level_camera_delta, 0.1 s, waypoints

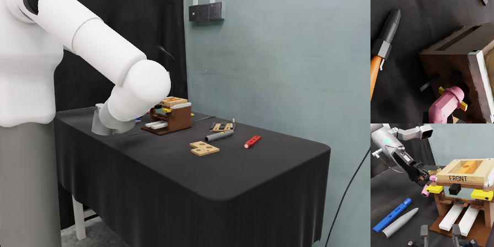R -180 240 1102, 22 8 97, 95 21 -23, 30. L -150 291 1353, 43 75 -51, 26 -64 -72, 20. Camera 360, 0 26 97, 100 1 0

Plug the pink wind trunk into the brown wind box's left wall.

R492505517485511520501 L500501499500500500480
